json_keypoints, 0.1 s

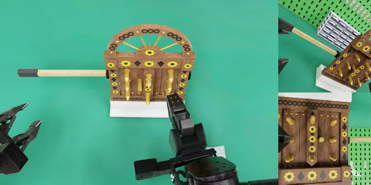R 522 -22 142, 97 25 0, 0 0 100, 0. L 468 309 159, 86 -39 -33, -50 -48 -72, 45. Camera 140 55 832, 50 0 -86, 1 -100 0
{"right": {"points": [405.5, -51.9, 142.0, 521.6, -22.0, 131.6, 521.7, -22.0, 151.6]}, "left": {"points": [365.2, 356.3, 199.0, 451.9, 293.8, 135.7, 484.2, 324.9, 182.2]}}

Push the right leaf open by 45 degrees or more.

{"right": {"points": [406.4, -50.0, 141.8, 522.5, -19.6, 131.6, 522.5, -19.6, 151.6]}, "left": {"points": [354.8, 345.6, 216.8, 435.4, 278.9, 149.7, 472.0, 315.2, 188.8]}}
